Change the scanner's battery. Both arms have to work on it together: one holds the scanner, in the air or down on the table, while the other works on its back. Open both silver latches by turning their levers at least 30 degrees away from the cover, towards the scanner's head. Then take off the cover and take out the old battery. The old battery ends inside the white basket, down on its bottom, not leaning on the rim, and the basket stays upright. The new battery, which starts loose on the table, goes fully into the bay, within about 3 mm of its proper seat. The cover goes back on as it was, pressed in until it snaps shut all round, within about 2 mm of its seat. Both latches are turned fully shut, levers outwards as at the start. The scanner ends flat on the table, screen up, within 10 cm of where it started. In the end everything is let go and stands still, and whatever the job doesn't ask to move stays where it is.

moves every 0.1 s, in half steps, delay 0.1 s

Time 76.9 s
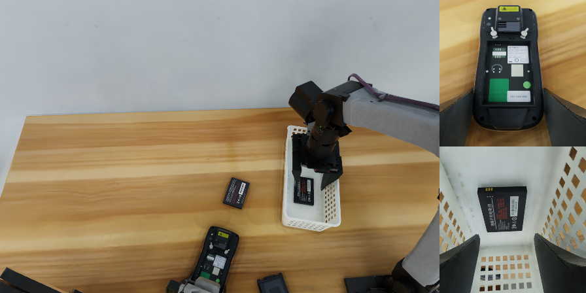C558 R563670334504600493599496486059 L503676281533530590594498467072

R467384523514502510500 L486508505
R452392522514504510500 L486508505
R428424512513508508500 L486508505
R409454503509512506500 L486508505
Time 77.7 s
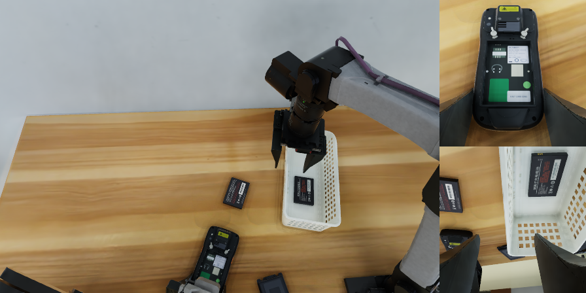C558 R546651336501600498598498483061 L503676281533530590594498467072

R407488497502516503505 L486508505
R409508493501516502500 L486508505
R415524494501516502500 L486508505
R425528494501516502500 L486508505
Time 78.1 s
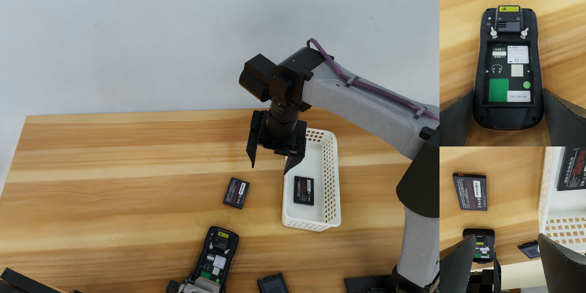C558 R535652336501600498598498478068 L503676281533530590594498467072

R434536497502514503500 L486508505
R442538502505512507500 L486508505
R451538500503510505500 L486508505
R464536494500508500500 L486508505
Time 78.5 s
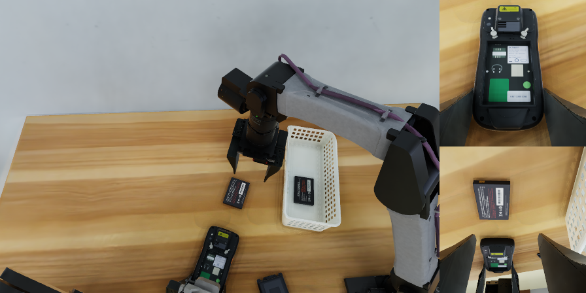C558 R525661335501600499596499473068 L503676281533530590594498467072

R475530489497508500500 L486508505
R483528490 L486508505
R489524491 L486508505
R492524489 L486508505
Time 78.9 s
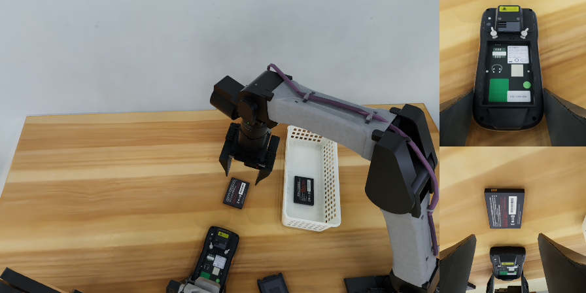C558 R521666336500600499595500470068 L503676281533530590594498467072

R492522489 L486508505
R494522487 L486508505
R494522487 L486508505
R494522487 L486508505
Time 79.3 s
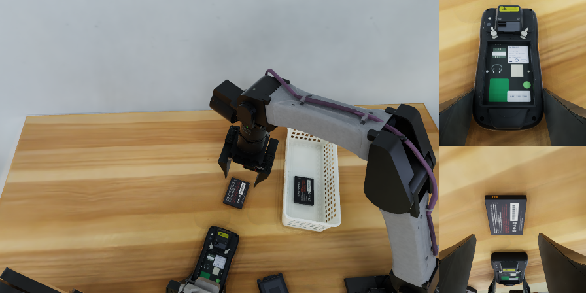C558 R521668336500600500595500469068 L503676281533530590594498467072

R491520487 L486508505
R492514486 L486508505
R494508487 L486508505
R494504487 L486508505
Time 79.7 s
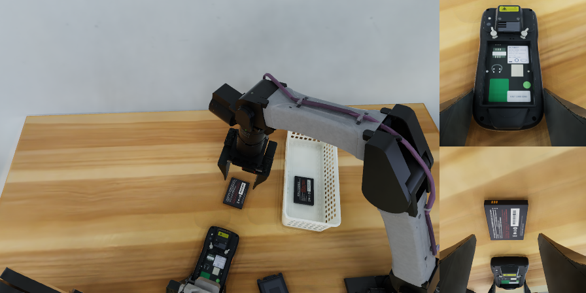C558 R521671335500600499595499469068 L503676281533530590594498467072

R495504489 L486508505
R495504489 L486508505
R495504489 L486508505
R495504493 L486508505
R498502497 L486508505
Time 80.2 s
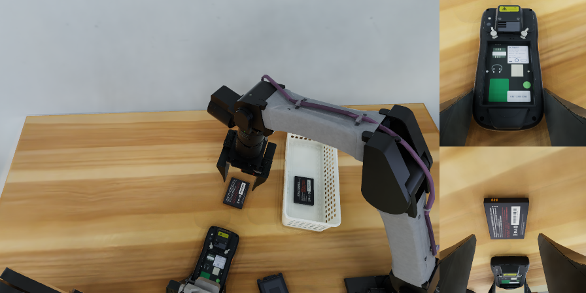C558 R520671335501600499595499469068 L503676281533530590594498467072

L486508505
L486508505
L486508505
L486508505
L486508505
R498510494 L486508505
R497518490 L486508505
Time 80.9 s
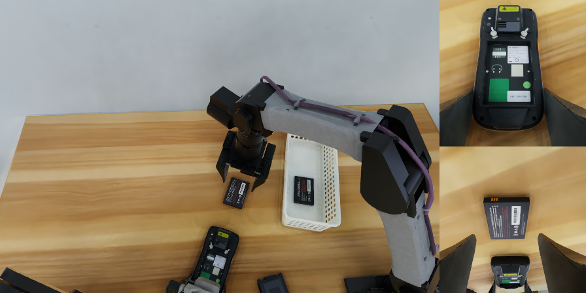C558 R520672334501600498595499469068 L503676281533530590594498467072

R499520488 L486508505
R497516490 L486508505
R497514495 L486508505
R498516494 L486508505
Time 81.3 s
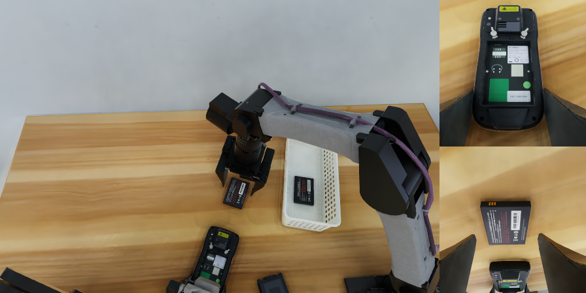C558 R520675333501600498595499469068 L503676281533530590594498467072

R499512496 L486508505
R499512496 L486508505
R499514498 L486508505
R499516498 L486508505
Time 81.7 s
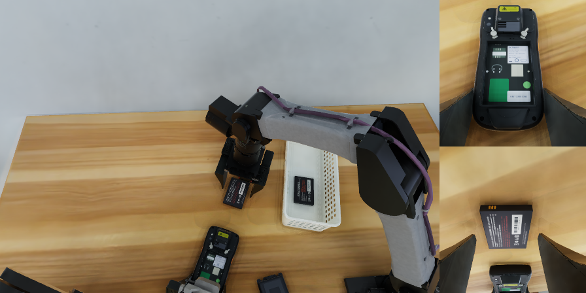C558 R520677332500600498595499469068 L503676281533530590594498467072

R500512497 L486508505
R500506497 L486508505
L486508505
L486508505
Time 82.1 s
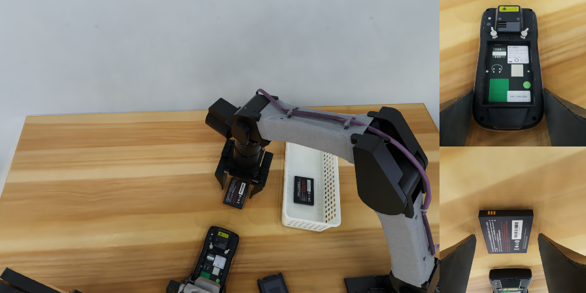C558 R520678332501600498595499469068 L503676281533530590594498467072

L486508505
L486508505
L486508505
L486508505
L486508505
L486508505
L486508505
L486508505
L486508505
R500500500500500500460 L486508505
R500500500500500500460 L486508505
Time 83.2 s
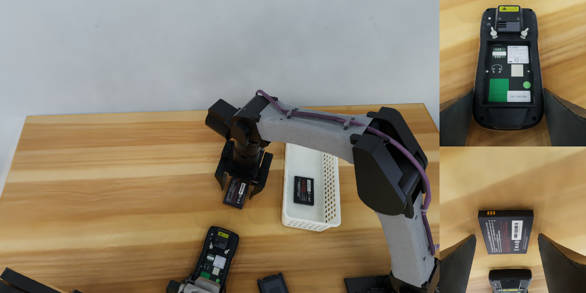C558 R520678332501600498595499469068 L503676281533530590594498467072

R500500500500500500460 L486508505
R500500500500500500460 L486508505
R500500500500500500460 L486508505
R500500500500500500460 L486508505
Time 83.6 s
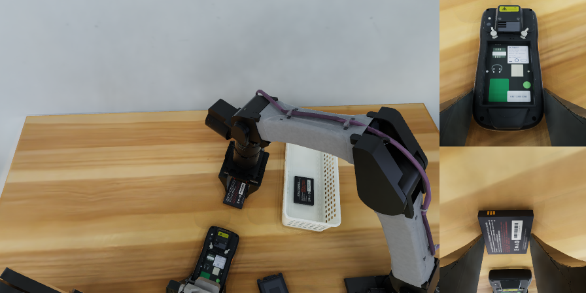C558 R520678332501600498595499469049 L503676281533530590594498467072

R499482498 L486508505
R499462498 L486508505
R488442476 L486508505
R474422460502500506490 L486508505
R457416447505500511490 L486508505
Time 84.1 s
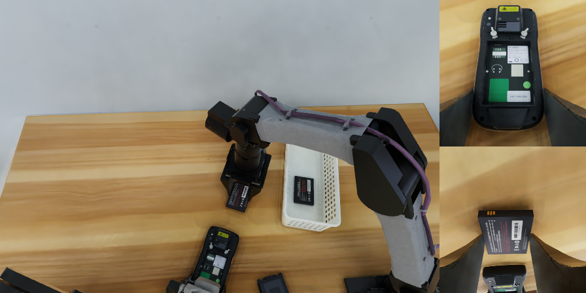C558 R521678328505600495595493469049 L503676281533530590594498467072

R451410441509502516490 L486508505
R452414446509504516490 L486508505
R459430438506506513490 L486508505
R464448432503506510490 L486508505
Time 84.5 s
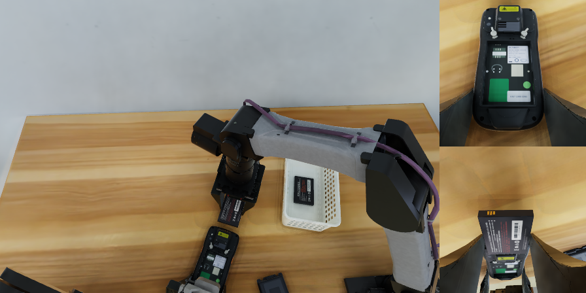C558 R515671317504600496596495471049 L503676281533530590594498467072

R466458428503506510490 L486508505
R470462423501506509490 L486508505
R469464422500506507490 L486508505
R468466424501506509490 L486508505
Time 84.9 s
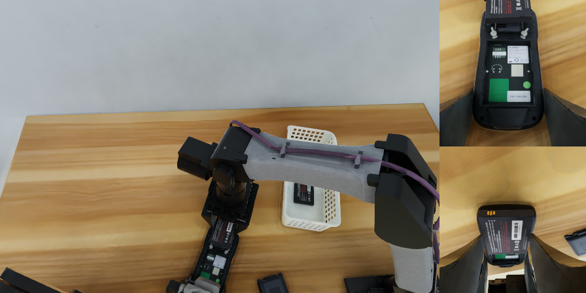C558 R511669306504600496596495472049 L503676281533530590594498467072

R470468430500506510490 L486508505
R474468440500508510490 L486508505
R475468451500508510490 L486508505
R479468461501506509490 L486508505
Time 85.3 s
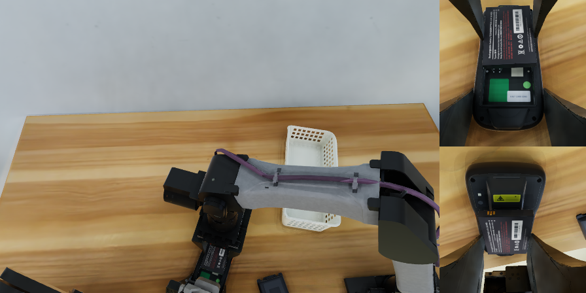C558 R507670292504600496596495472049 L503676281533530590594498467072

R482468471501506509490 L486508505
R486476483500504510490 L486508505
R488482494500504510490 L486508505
R490486497501504509490 L486508505
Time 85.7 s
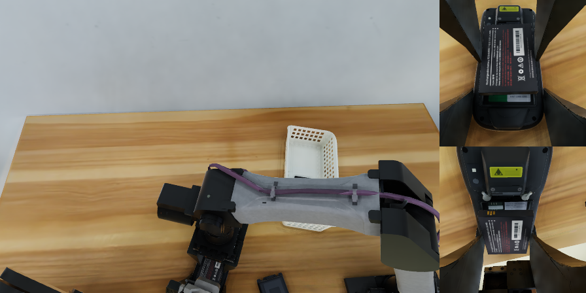C558 R505670287503600496595495470049 L503676281533530590594498467072

R495488496500502507490 L486508505
R494490495500502507490 L486508505
R495492496 L486508505
R495488496 L486508505
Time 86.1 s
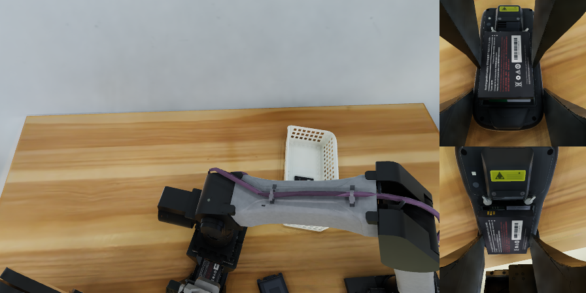C558 R504672286502600496595496469049 L503676281533530590594498467072

R495484496 L486508505
R496482498 L486508505
R496482498 L486508505
R494480499 L486508505
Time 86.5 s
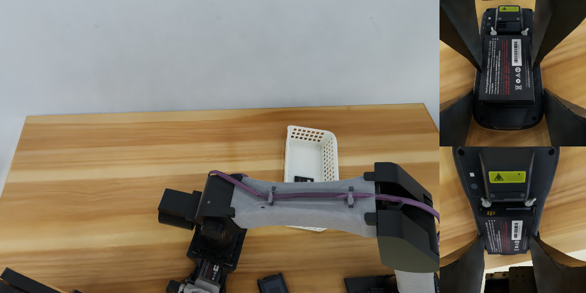C558 R504673286502600496595497469049 L503676281533530590594498467072

R494480499 L486508505
R494480499 L486508505
R494480499 L486508505
R496482501 L486508505
R496488501 L486508505
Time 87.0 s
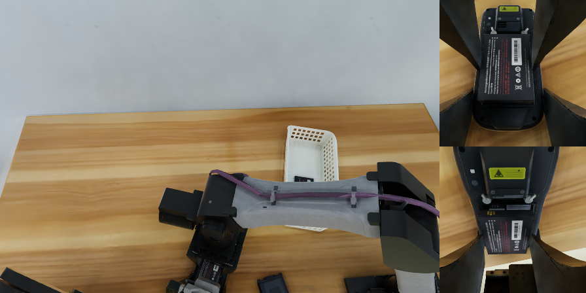C558 R504672286501600496595498469049 L503676281533530590594498467072

R498494501 L486508505
L486508505
L486508505
L486508505
R497506500497500507490 L486508505
R496514498494502512490 L486508505
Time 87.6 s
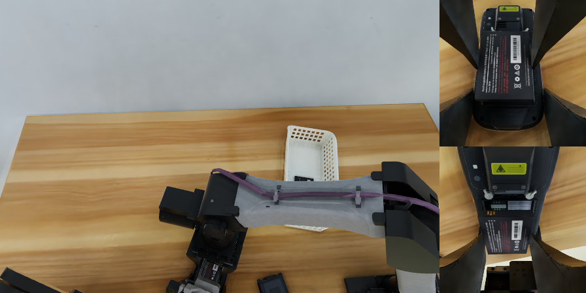C558 R503671286499600496595499469049 L503676281533530590594498467072

R503520498496502508490 L486508505
R512522499 L486508505
R510518503 L486508505
R508514504 L486508505
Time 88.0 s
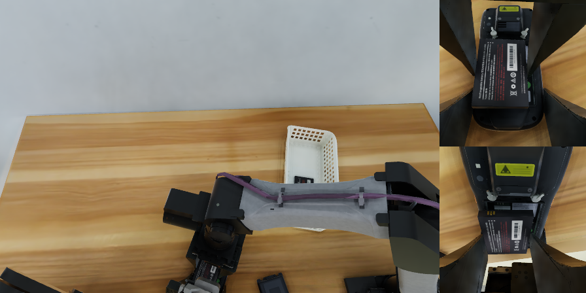C558 R503672285494600495595504469049 L503676281533530590594498467072

R509512506 L486508505
R512510506 L486508505
R517510507 L486508505
R523508511 L486508505
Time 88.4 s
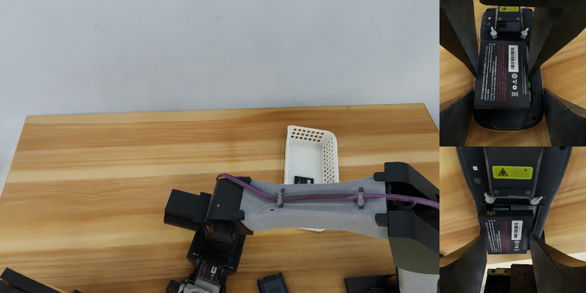C558 R503673285494600494595504469049 L503676281533530590594498467072

R526508513 L486508505
R525508514 L486508505
R519508513 L486508505
R515510511 L486508505
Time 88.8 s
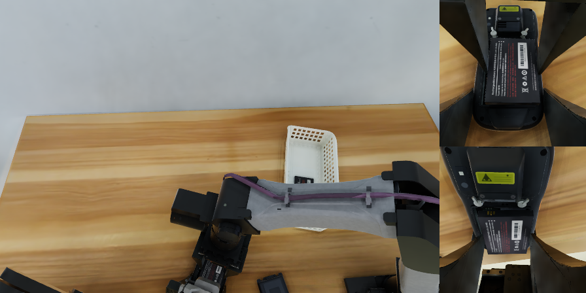C558 R506673285494600494595504468049 L503676281533530590594498467072

R509510509 L486508505
R509514509500498493490 L486508505
R506516508504498488490 L488508504
R500516507504498485490 L486508505
